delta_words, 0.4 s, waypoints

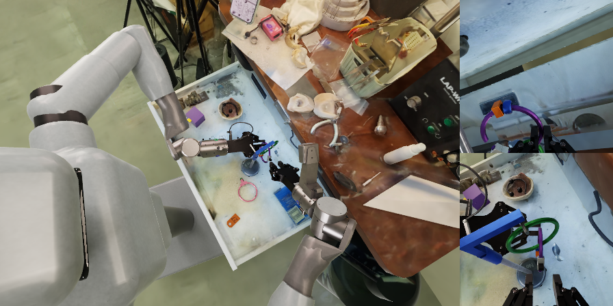R 151 756 153, -32 70 64, 95 27 17, 23. L 114 798 241, 94 29 19, -9 -32 94, 6. Camera 924, 0 97 25, 100 0 0

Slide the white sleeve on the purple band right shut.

R left 14 down 29 away 25 tipaway 0 open 1 L right 0 tipaway 0 close 6
